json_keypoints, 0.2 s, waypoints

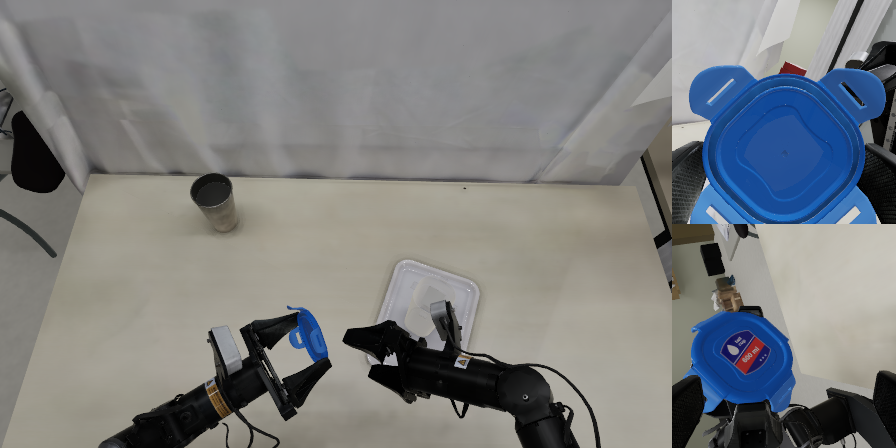R 218 -84 303, 30 84 -45, -29 -37 -88, 99. L 237 5 297, 54 -84 5, -79 -49 36, 88. Camera 64 -37 992, 47 0 -88, 1 -100 1
{"right": {"points": [182.4, -184.9, 357.0, 235.0, -61.8, 355.4, 201.1, -106.0, 250.5]}, "left": {"points": [171.9, 105.7, 291.8, 194.0, -21.5, 316.7, 279.4, 31.2, 277.7]}}

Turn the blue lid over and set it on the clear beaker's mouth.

{"right": {"points": [178.1, -182.0, 357.8, 230.8, -59.1, 366.5, 191.1, -92.3, 259.1]}, "left": {"points": [152.3, 113.2, 301.4, 166.7, -10.6, 339.6, 251.7, 28.9, 299.9]}}
